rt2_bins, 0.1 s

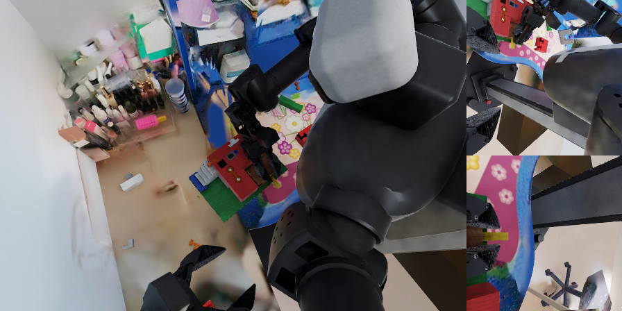R 133 7 62, -66 24 -71, 34 94 1, 21. L 99 303 415, -35 -74 -57, -93 31 17, 77. Camera 111 304 1000, 17 -30 -94, -86 -51 0

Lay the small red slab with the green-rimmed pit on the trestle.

0 128 128 128 128 128 128 195 113 137 129 131 112 133 41
